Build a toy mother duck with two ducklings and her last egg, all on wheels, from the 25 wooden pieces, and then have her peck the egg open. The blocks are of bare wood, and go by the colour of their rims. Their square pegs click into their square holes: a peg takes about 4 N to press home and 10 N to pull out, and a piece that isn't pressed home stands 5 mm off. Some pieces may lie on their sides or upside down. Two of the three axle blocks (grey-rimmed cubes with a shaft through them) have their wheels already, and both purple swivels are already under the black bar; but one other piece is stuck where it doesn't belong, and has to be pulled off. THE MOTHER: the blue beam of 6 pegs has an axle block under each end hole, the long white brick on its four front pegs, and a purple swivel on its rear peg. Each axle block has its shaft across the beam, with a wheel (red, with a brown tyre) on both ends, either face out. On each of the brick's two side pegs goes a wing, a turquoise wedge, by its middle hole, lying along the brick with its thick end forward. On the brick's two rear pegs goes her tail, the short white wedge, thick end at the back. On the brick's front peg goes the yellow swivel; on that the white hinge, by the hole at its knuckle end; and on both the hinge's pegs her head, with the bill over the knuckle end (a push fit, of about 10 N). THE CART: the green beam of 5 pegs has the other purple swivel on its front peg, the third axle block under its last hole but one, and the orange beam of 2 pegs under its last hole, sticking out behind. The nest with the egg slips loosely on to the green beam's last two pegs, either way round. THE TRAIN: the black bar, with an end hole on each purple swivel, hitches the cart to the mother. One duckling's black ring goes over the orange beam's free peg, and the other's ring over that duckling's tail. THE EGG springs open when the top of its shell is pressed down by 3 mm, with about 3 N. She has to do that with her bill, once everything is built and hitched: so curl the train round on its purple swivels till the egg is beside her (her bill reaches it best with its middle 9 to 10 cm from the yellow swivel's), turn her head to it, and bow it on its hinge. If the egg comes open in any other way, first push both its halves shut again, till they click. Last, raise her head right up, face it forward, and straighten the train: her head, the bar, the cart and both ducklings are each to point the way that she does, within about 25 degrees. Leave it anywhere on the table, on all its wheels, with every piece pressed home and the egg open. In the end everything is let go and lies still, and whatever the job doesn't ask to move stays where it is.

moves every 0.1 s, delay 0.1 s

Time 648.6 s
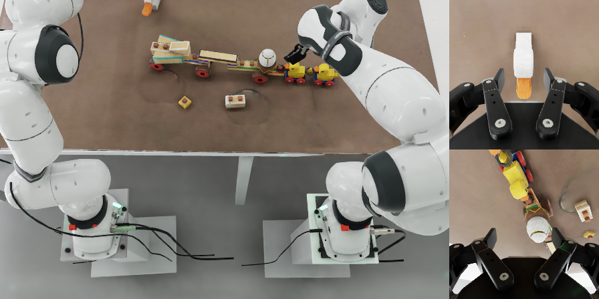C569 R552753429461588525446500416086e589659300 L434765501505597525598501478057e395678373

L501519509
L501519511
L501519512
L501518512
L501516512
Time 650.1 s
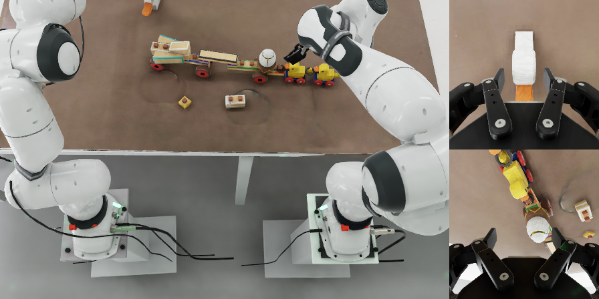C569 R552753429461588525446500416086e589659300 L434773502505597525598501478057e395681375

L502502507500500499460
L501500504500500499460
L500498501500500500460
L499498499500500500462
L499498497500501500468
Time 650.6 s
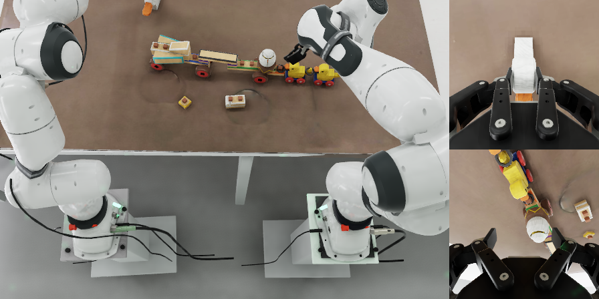C569 R552753429461588525446500416086e589659300 L435775504505597525598500478032e395683378

L499498497500501500468
L499498497500501500468
L499498497
L499498497
L499498497
L499498497
L499498497
L499498497
L499498497
L499498497
L499499497
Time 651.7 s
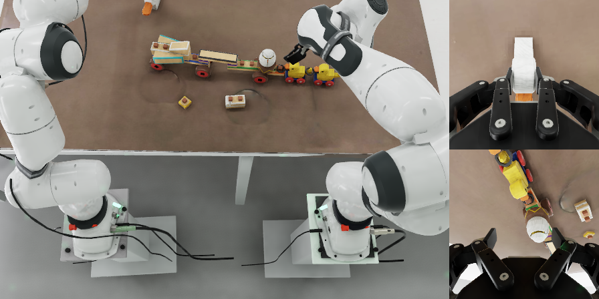C569 R552753429461588525446500416086e589659300 L435775504505597526597501478032e395683378

L500499497
L501500497
L502500498
hold
hold
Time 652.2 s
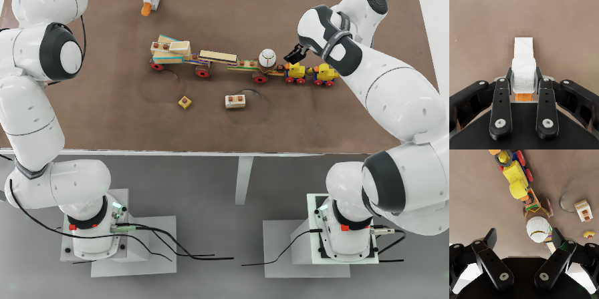C569 R552753429461588526446500416086e589659300 L435774504505597525597501477032e395682377

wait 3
L501496501
L501492501
L501481501
L501471500
L500460500
L500452499
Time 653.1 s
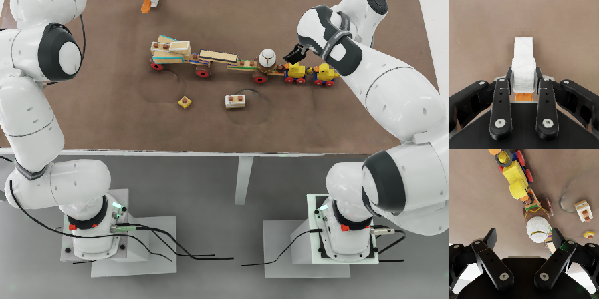C569 R552753429461588525446500416086e589659300 L435770504506596527597501478032e395681375

L500448498
L501447497
L507452490497503500490
L512456483497506500490
L518465474497509500490
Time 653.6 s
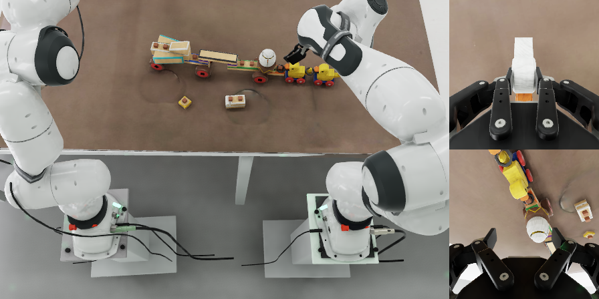C569 R552753429461588525446500416086e589659300 L436751503505596527597501476032e396677371

L522471467498512500490
L521478465498512500490
L520483460497513500490
L519484457497513501490
L520484456497513501490
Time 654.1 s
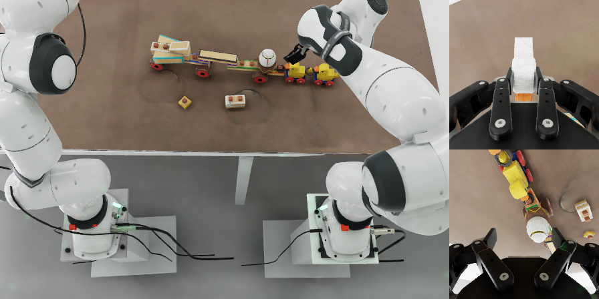C569 R552753429461588525446500416086e589659300 L445741493510596526592500462032e398671363

L521485455498514501490
L522486454498514501490
L521488454498514501490
L521490454499514501490
L521492454499514501490
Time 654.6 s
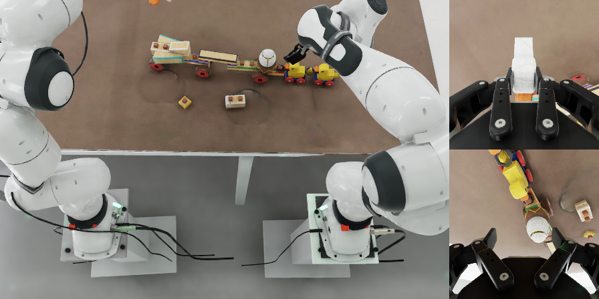C569 R552753429461588525446500416086e589659300 L456736478515596523584500446032e400666352

L522492454499515501490
L522493455499515501490
L523493455499515501490
L523494455499515501490
L524495455499515501490
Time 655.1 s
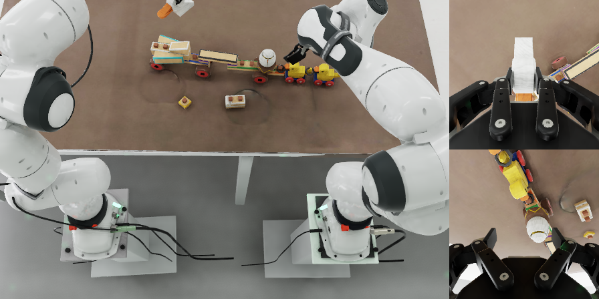C569 R552753429461588525446500416086e589659300 L465734462518596519572500430032e403662341

L525495455500515501490
L526495454500515500490
L527496454500515500490
L527497454500516500490
L527497455500516500490
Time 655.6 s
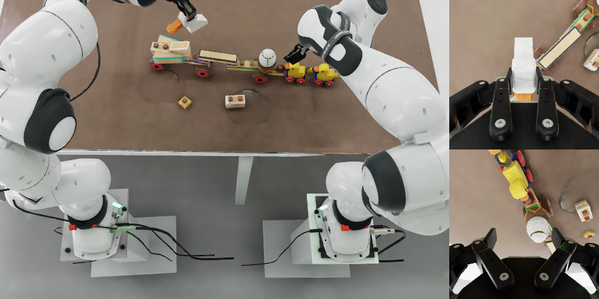C569 R552753429461588525446500416086e589659300 L475735447521597515557500418032e406660331

L519496468499511500490
L519497468499511500490
L521499466499512499490
L526501461499514499490
L528504457499515499490
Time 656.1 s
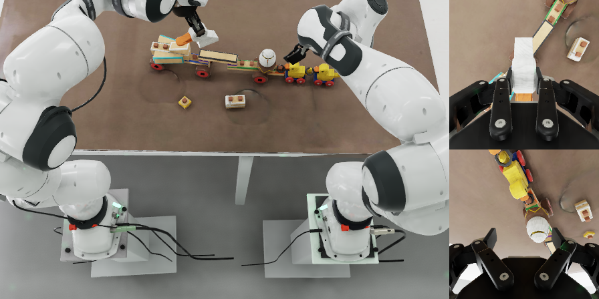C569 R552753429461588525446500416086e589659300 L483737435523597511543500410032e408660324

L529506457500515499490
L528507458500515499490
L528510460501515499490
L528512462501514499490
L529513463501514498490
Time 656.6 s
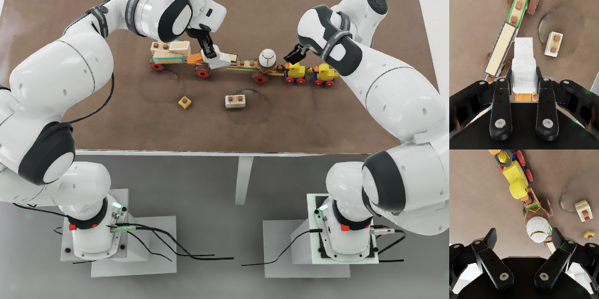C569 R552753429461588525446500416086e589659300 L493743419523597505526499403032e409660319

L529516464501514498490
L527516466501513498490
L523513472501511498490
L519514479501508498490
L516514486501506497490
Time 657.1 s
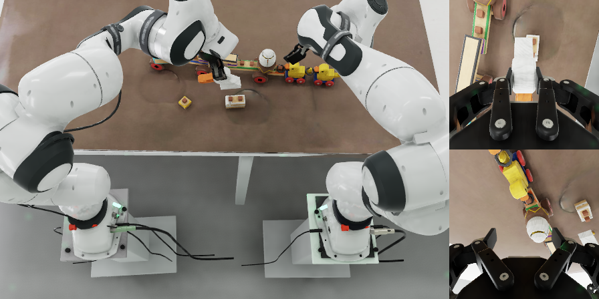C569 R552753429461588525446500416086e589659300 L500752407523597502511499401032e409660317

L514514490501505497490
L513508493500504497490
L513507496499503497490
L513505498499502497490
L514505499499502496490
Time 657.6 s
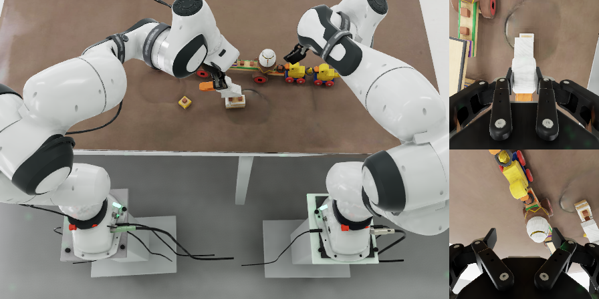C569 R552753429461588525446500416086e589659300 L501758404522597502507501400032e409660317

L515506499499502496490
L515506499498502496490
L516506499498502496490
L517506499498502496490
L518504499498502496490
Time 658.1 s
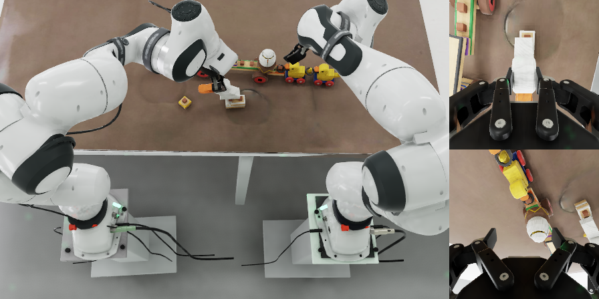C569 R552753429461588526446500416086e589659300 L500761404522597503507502400032e409660317

L518501499498502496490
L517499499498502497490
L517497499498502497490
L517497499498502497490
L517497500498502497490
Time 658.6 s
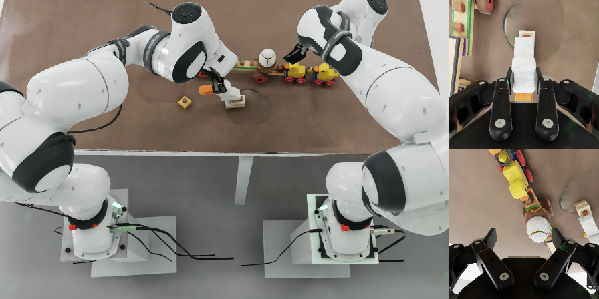C569 R552753429461588526446500416086e589659300 L500763403523597503507501400032e409660318

L516496500498502497490
L513497501498501497490
L508497502
L503498502
hold
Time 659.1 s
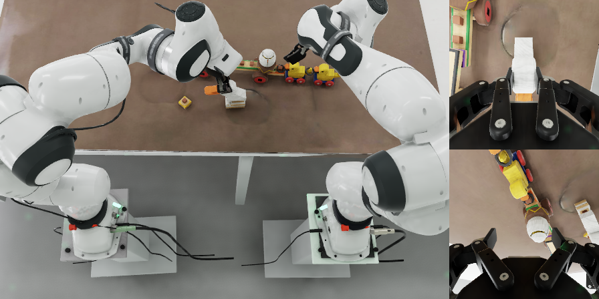C569 R552753429461588526446500416086e589659300 L504762403525597501505500400032e410660321

L498499500
L497499499
L498499498
L497499498
L497499499
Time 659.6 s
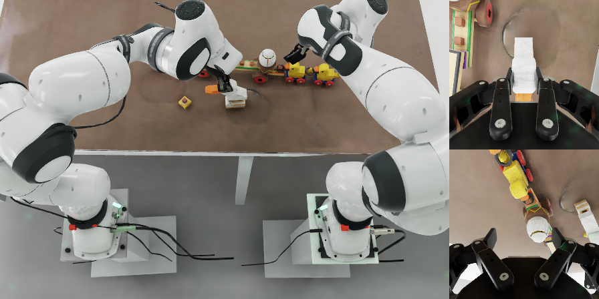C569 R552753429461588526446500416086e589659300 L505762404526597501506499400032e410660322

L497499499
L497499499
L497500499
L497500499
L497500499
L497500499
L497500499
L497499499
L497499499
L497499499
L498499499
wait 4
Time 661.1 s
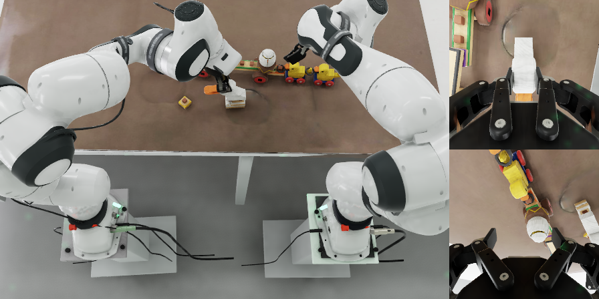C569 R552753429461588526446500416086e589659300 L504762403526597501506500400032e409660321

hold
L500500500500501501490
L500500500499501502490
L500500499499501503490
L501499500499502503490
L502499501500501503490
L502500503
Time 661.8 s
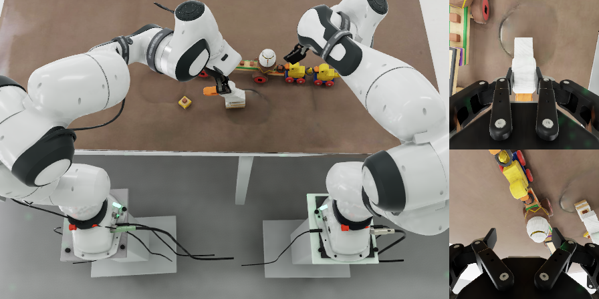C569 R552753429461588525446500416086e589659300 L504762402525597500505498400032e409660321

L502501503
L502501503
L502501503
L502502504
L502502504
L502501504
L503501503
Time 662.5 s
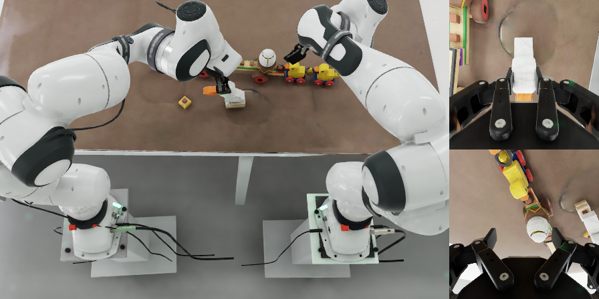C569 R552753429461588525446500416086e589659300 L503762402523597500504500400032e409660321

L503502503
L503503503
L502504502
L502503502
L502502501
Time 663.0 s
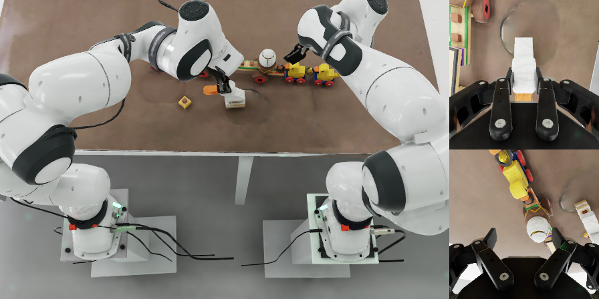C569 R552753429461588525446500416086e589659300 L504762403522597501505499400032e410660322

L501501500
hold
L500500499
L499501500
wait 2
L499502500
L499502500
L499503500
L499503500
L499505500
L499506500
L499505500
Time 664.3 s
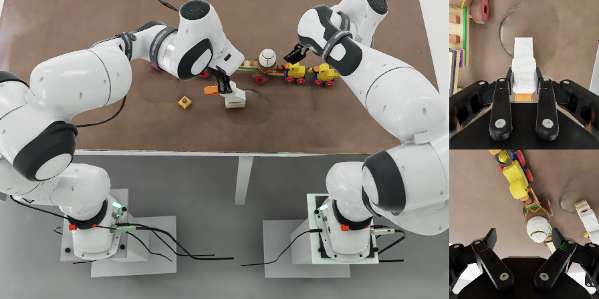C569 R552753429461588525446500416086e589659300 L504763403522597499504498400032e410660323

L500505501
L500504501
L500504501
L500504501
L500503500
L499503500
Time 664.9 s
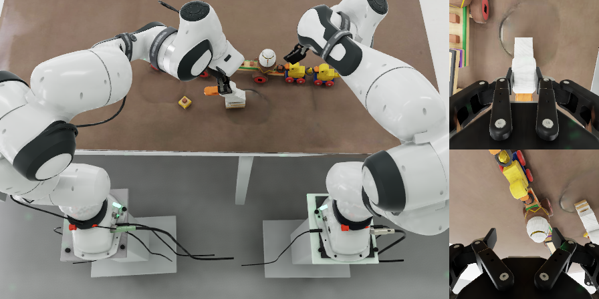C569 R552753429461588525446500416086e589659300 L504764403523597500505499400032e410660323

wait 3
L499502499
L498504499
L498507498499500501490
L497509497
L496511496
L495513496
L495515495498501502490
L494516494498501502490
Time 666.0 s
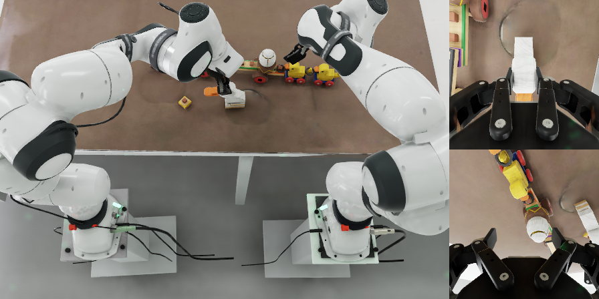C569 R552753429461588525446500416086e589659300 L504765403522597500505499400032e410660324

L495516494497501502490
L496515493497501502490
L495516493497501502490
L494519492496501502490
L494521491496501502490
L493523491496501503490
L492525490495501503490
L491527489495501503490
L491527489495501503490
L491527489495501503490
L491527489495501503490
L491527489495501503490
L491527489495501503490
L491527489495501503490
L491527489495501503490
L491527489495501503490
L496513495498501502490
L500499500500500500490
L500499500
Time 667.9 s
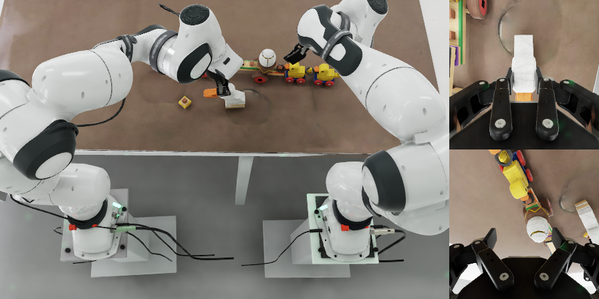C569 R552753429461588525446500416086e589659300 L503766403522598500505499400032e410660324

L500499500
L500495500
L500491500
L500480500
L500469500
L495460500500503500490
L489454499500505501490
L477458497500511501490
L469464495501517501490
L462472493500522500490
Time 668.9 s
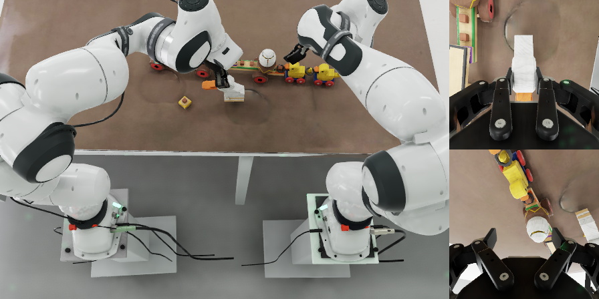C569 R552753429461588525446500416086e589659300 L501758405520598500500500400032e409660322

L459478490499525499490
L458482488499526499490
L458484487499527499490
L458485486499527498490
L459484485499527498490
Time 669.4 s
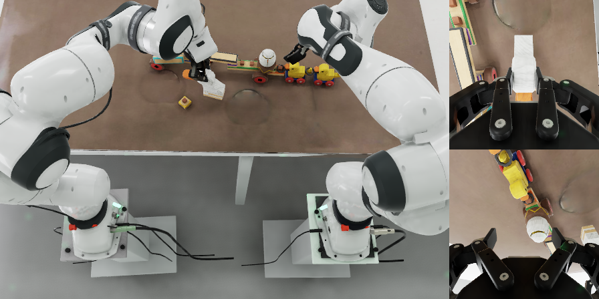C569 R552753429461588525446500416086e589659300 L486755408515599495471500404032e407660317

L459485485499527497490
L462485485499525497490
L472486484499520497490
L477490484500517498490
L482494485500515498490
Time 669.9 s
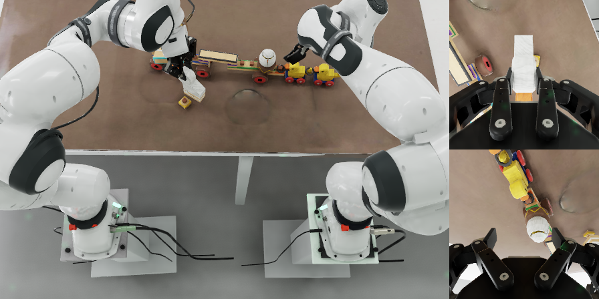C569 R552753429461588525446500416086e589659300 L472754409513599490445499416032e404659314

L484496485500513498490
L487498486500510498490
L490498487500507499490
L492498488500506499490
L494498489501505498490
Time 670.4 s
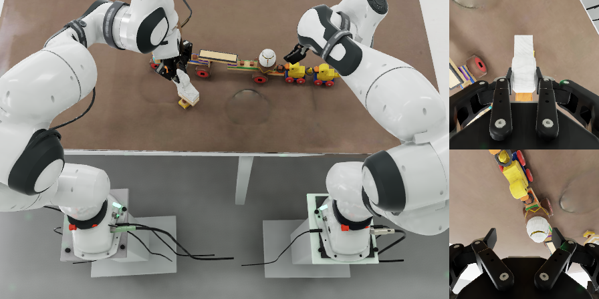C569 R552753429461588525446500416086e589659300 L468757407512599488437498422032e404659314

L495497491501505498490
L496497492501504498490
L497498493502504498490
L498496494502504498490
L499495494502504498490
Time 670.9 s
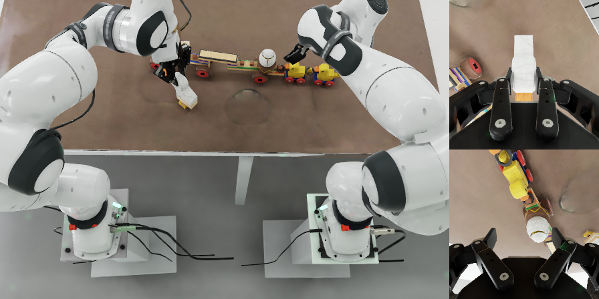C569 R552753429461588525446500416086e589659300 L467759406511599487436497423032e404659314

L499493494502503498490
L499492494501503498490
L499492494501503498490
L499492494501503498490
L499493494501503498490
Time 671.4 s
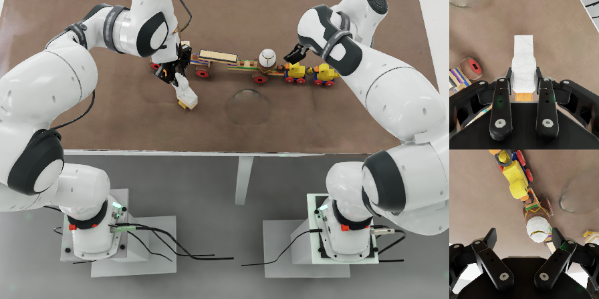C569 R552753429461588525446500416086e589659300 L467759406511599487435497424032e403659313

L498493494
L499495495
L500496496
L501498497
L502500497
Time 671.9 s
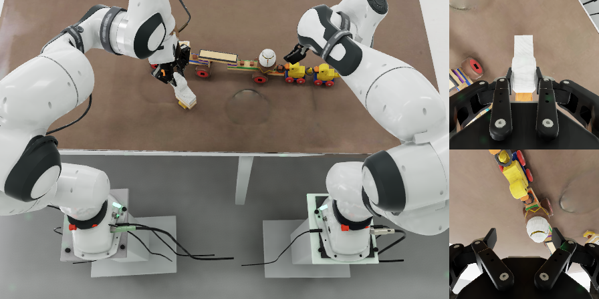C569 R552753429461588525446500416086e589659300 L466757406511599489433500425032e403659311

L503501498
L503501498
L502500500
hold
hold
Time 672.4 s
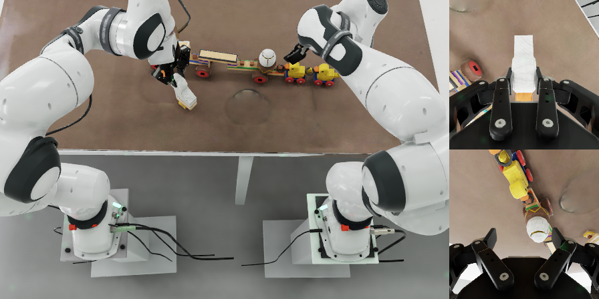C569 R552753429461588525446500416086e589659300 L466758405512599488434499425032e402659310

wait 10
L501502501
L501502501
hold
hold
hold
